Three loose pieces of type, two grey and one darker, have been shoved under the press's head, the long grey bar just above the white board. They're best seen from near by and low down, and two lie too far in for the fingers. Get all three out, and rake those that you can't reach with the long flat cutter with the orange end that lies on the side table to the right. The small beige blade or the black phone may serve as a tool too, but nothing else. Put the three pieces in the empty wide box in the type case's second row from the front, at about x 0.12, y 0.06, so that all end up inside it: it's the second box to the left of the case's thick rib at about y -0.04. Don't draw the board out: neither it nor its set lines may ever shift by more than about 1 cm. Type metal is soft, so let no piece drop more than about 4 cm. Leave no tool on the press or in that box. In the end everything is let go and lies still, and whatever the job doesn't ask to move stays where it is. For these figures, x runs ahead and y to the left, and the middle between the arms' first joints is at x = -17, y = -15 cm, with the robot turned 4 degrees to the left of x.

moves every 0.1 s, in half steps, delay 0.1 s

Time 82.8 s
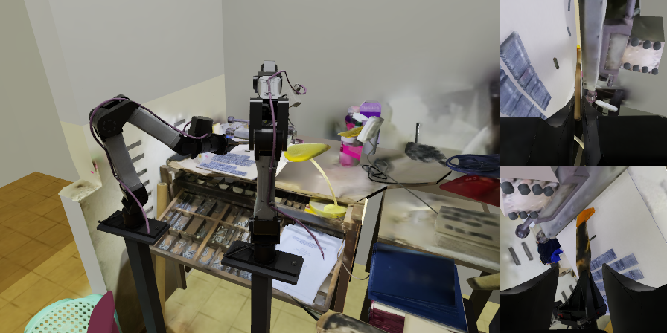C529 R510609532511571570540561432050 L485632537548527583515404523006

L520508527503508502495
L519496524504506501495
L519496519503506502495
L516494515503506502495
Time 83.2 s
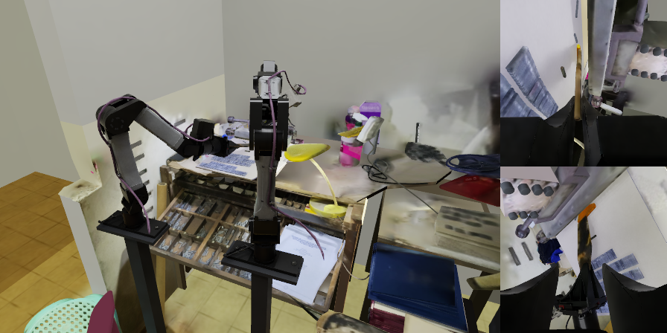C529 R510609532511571570540561432050 L486635540549528583516404523006

L515494514503506502495
L515494514503506502495
L515494514502506501495
L515494514502506501495
L511494508
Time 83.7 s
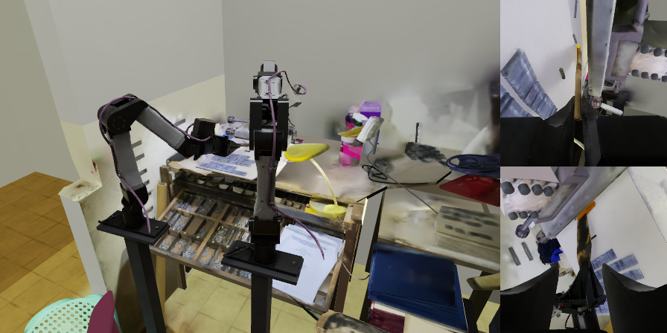C529 R510609532511571570540561432050 L487635541549528583516404522006

L508494503
L503496502
L502496501
hold
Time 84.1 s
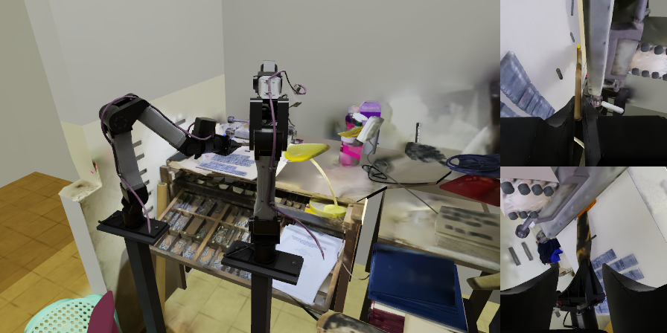C529 R510609532511571570540561432050 L488634541551528582517404522006

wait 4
L498500503
L495500506500496500495
L486500515502492501495
L476500522502486501495
L470502527503482502495
L465502531502480504495
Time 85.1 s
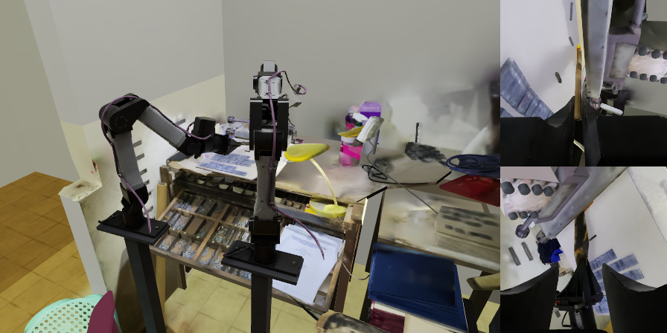C529 R510609532511571570540561432050 L487634543549527583517404522006

L471510523498484506495
L478518513497488508495
L475510497484492511495
L469504485471492516495
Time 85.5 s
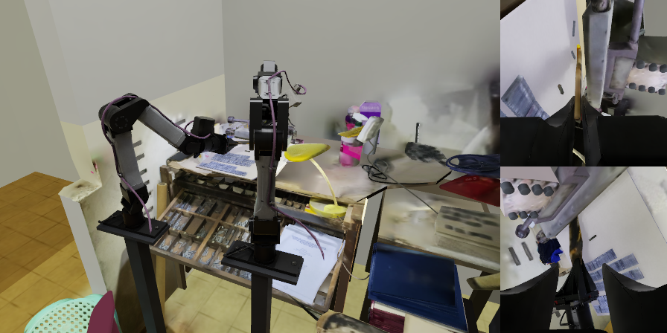C529 R510609532511571570540561432050 L484634546544529585518404523006

L455498467471492516495
L446506455475492514495
L445518447484494511495
L446524442491496508495
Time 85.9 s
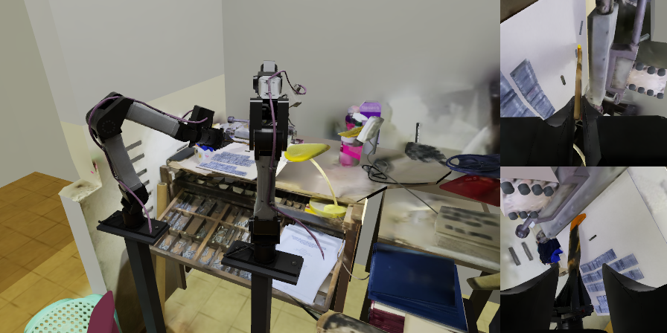C529 R510609532511571570540561432050 L479630541540542581523409536006

L446532442494496508495
L447534441494496508495
L457536453494496508495
L465536464494496508495
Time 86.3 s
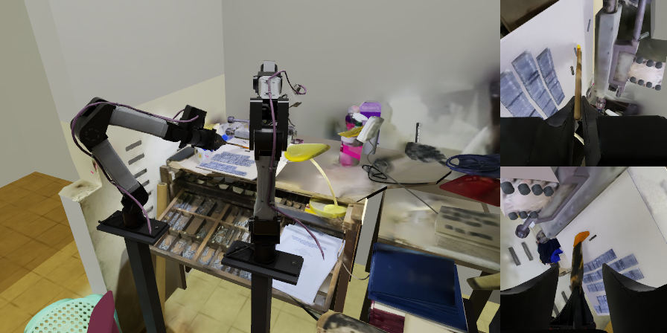C529 R510609532511571570540561432050 L473629534539544581523410537006

L478528479496496505495
L484518488500496500495
L494502495505496494495
L500484500510496487495
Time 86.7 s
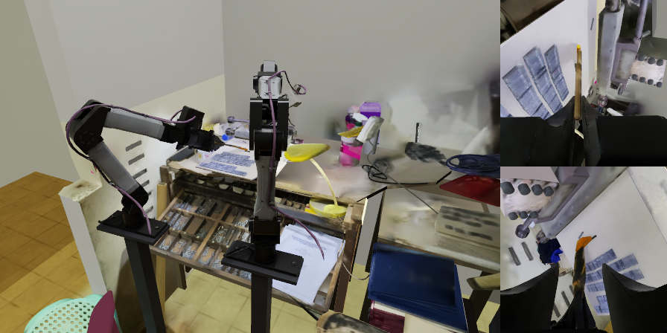C529 R510609532511571570540561432050 L471629532539543581523410537006

L500482500510496487495
L495494496506496492495
L490506493
L489514492
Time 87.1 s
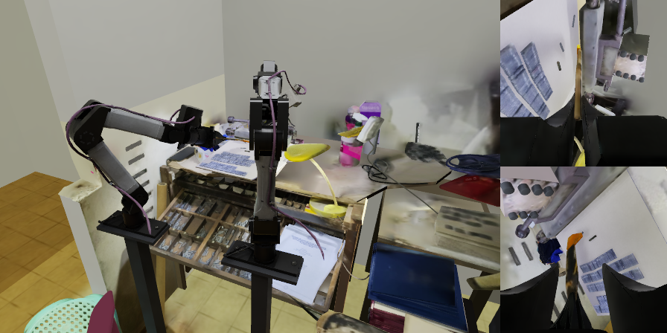C529 R510609532511571570540561432050 L473624534542536583517407532006

L489516492
L489516492
L489516492
L489516492
L490512493
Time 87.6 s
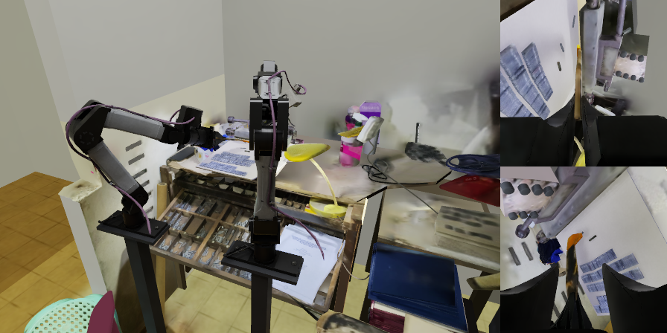C529 R510609532511571570540561432050 L473625534542536584517407532006

L494504495
L497500498
hold
hold
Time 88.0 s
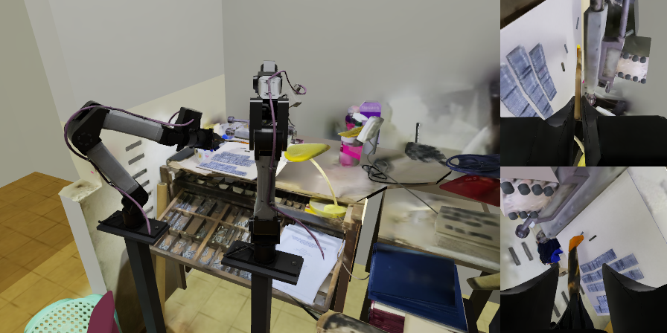C529 R510609532511571570540561432050 L472626533541536584516407532006

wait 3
L502506504503504500495
L504510511504508501495
L509528524508518503495
L514546535511526506495
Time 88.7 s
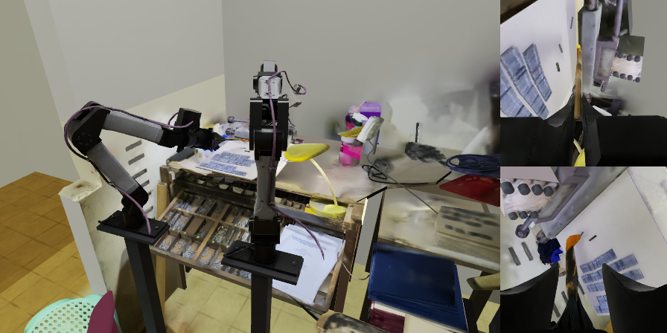C529 R510609532511571570540561432050 L472624534542531585512405528006

L525564541507526510495
L537568537500524513495
L540552537500518510495
L538536543502512507495
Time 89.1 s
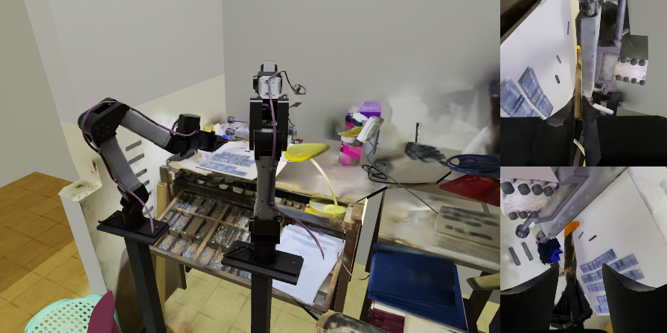C529 R510609532511571570540561432050 L475631541549526583514403522006

L528516546506508502495
L528500543508508499495
L521498533506506499495
L518496526504506501495
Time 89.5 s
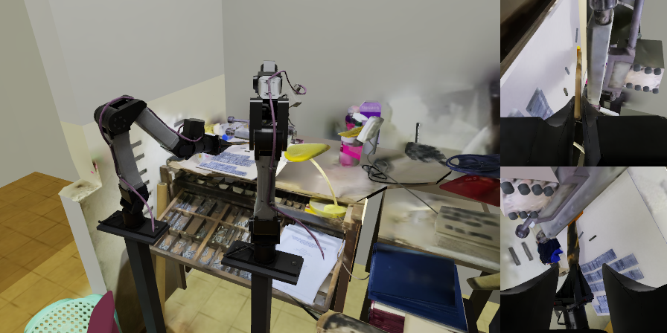C529 R510609532511571570540561432050 L478636547550525583514403521006

L515494521503506502495
L513494520503506502495
L511494516503504502495
L511494516
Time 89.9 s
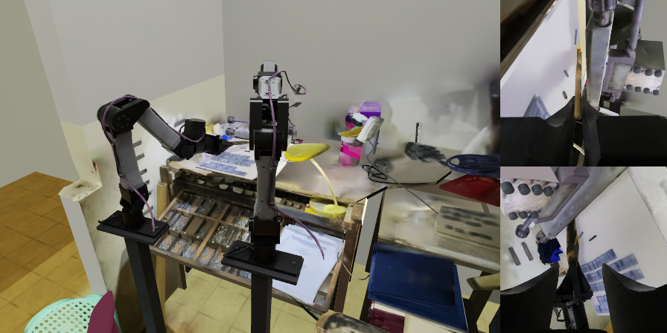C529 R510609532511571570540561432050 L479636548551525583514403520006

L511494516
L511494516
L507494510
L505496506
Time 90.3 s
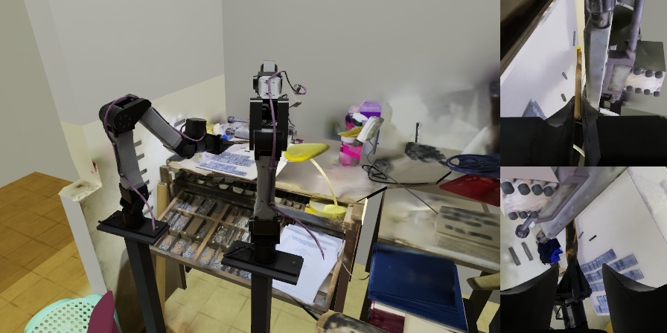C529 R510609532511571570540561432050 L480636549551524583515403519006

L503498502
hold
hold
hold
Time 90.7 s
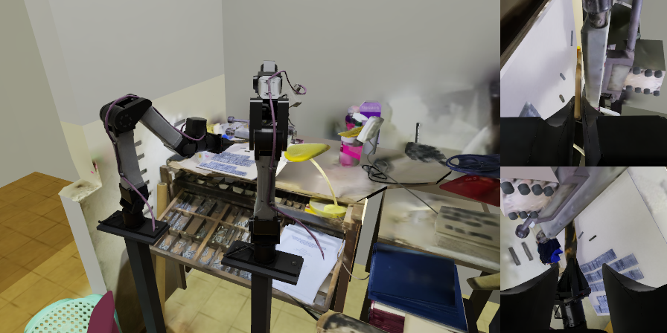C529 R510609532511571570540561432050 L481635550552524582515403519006

hold
L498500503
L495502504
L486502512499492502495
L477502518500488503495
L469502525500484503495
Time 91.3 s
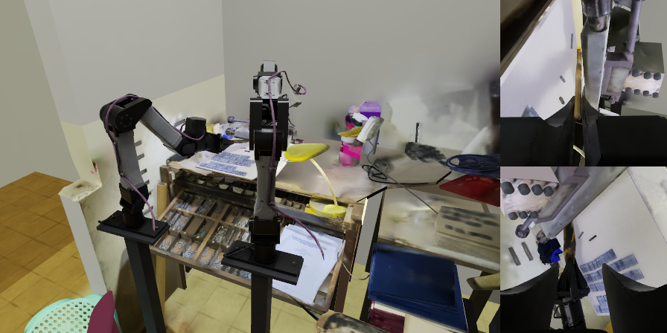C529 R510609532511571570540561432050 L480635551551524583515403519006

L463502530500480503495
L469510522499482504495
L476516512495488506495
L477516498487490510495
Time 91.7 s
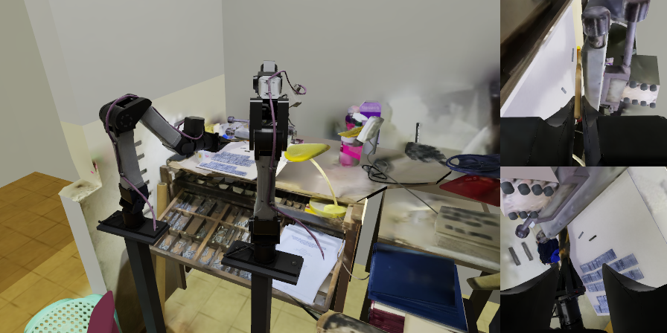C529 R510609532511571570540561432050 L476635554546524585515403520006

L473514490480492513495
L457506471473492517495
L448500456467492521495
L442504447474494518495
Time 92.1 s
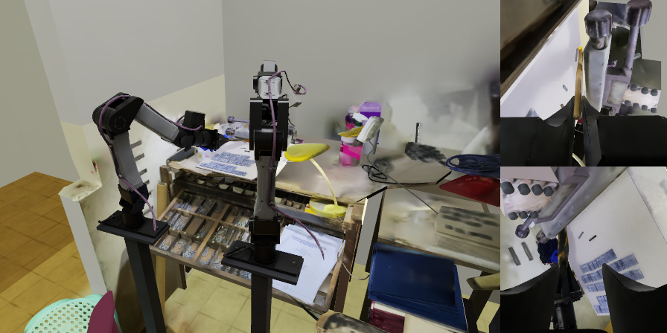C529 R510609532511571570540561432050 L473633552543536583520407530007

L444512444482494511494
L444526441488496509495
L442534434490496507495
L442538437492496507495
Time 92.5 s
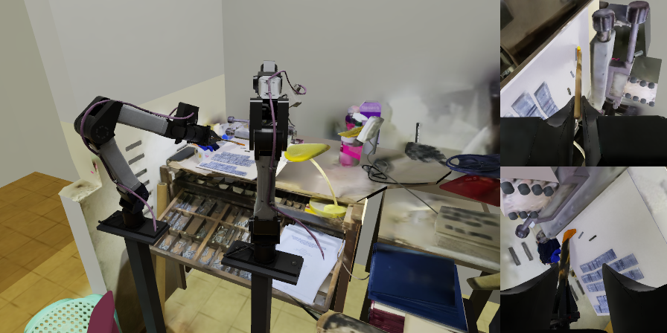C529 R510609532511571570540561432050 L466630544541543580524410536006

L447538441492496507495
L459540455492496507495
L468536466492496507495
L477528481496496505495
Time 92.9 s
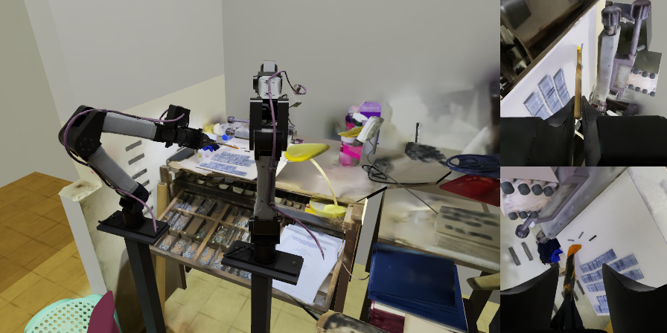C529 R510609532511571570540561432050 L461630537540544580524410537006

L484520488500496500495
L491504498506496495495
L496486505512496491495
L496484505512496491495
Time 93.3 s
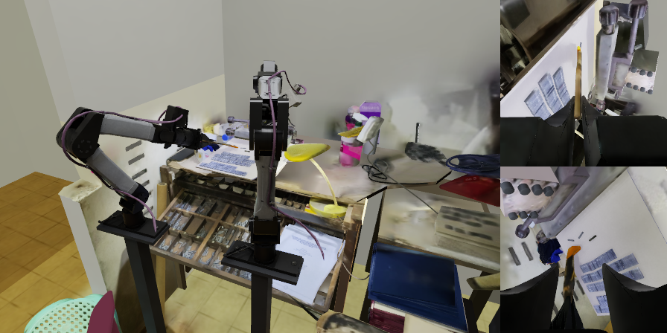C529 R510609532511571570540561432050 L460628536541541582522409534006

L494494501506496495495
L491506496
L489512494
L489512494
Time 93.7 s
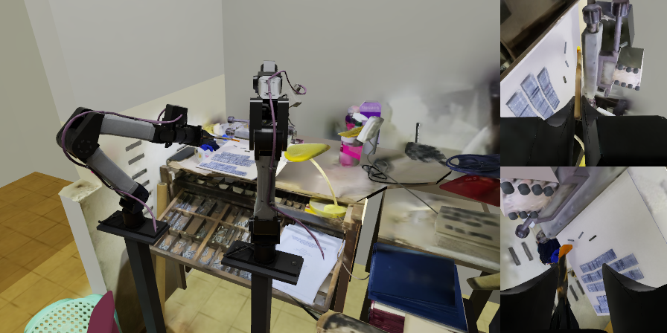C529 R510609532511571570540561432050 L461625538543535583519407530006

L489512494
L489512494
L489512494
L491512496
L492510497
L496506499
hold
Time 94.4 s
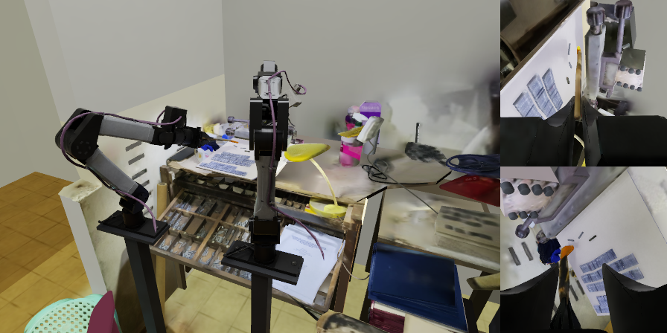C529 R510609532511571570540561432050 L460626537542536584519407531006

hold
hold
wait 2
L511496496508506503495
L519492494512510507495
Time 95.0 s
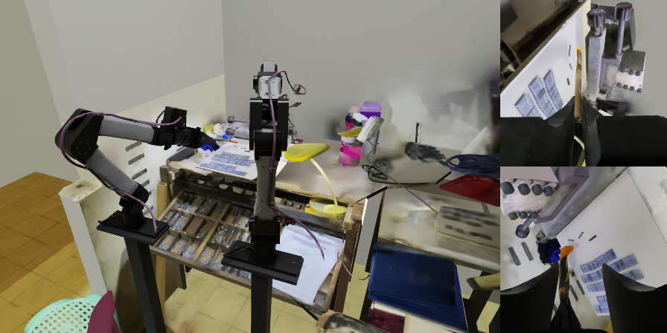C529 R510609532511571570540561432050 L460626537541535584518406530006

L539486484524520518495
L558482476536528529495
L568484468547532537495
L569492467551532545495
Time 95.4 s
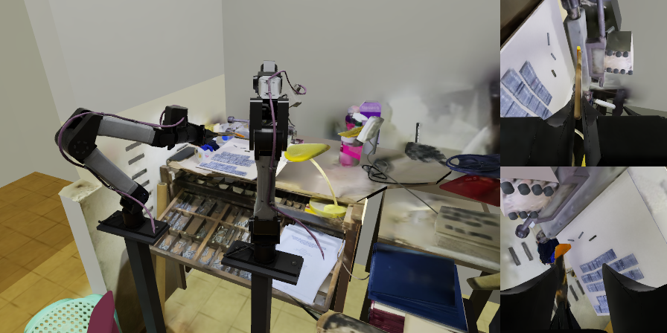C529 R510609532511571570540561432050 L467619535549522584522403513006

L569496461554528548495
L568494458557526547495
L561494458557520544495
L554498460555516543495
